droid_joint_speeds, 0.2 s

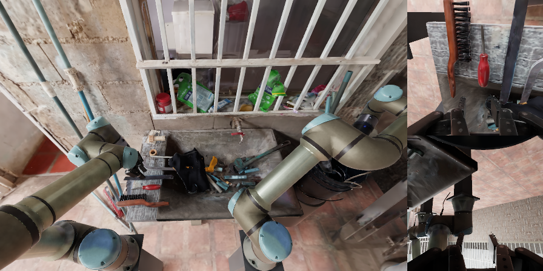R joints 30 -41 42 -23 -104 -183, 319 -703 546, -67 65 -37, -71 -71 3, 38. L joints 75 -101 131 -113 -117 75, 317 228 434, -22 -40 -89, 97 0 -24, 39. Camera -116 -37 1223, 64 -3 -77, -4 -100 1

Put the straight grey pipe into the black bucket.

done
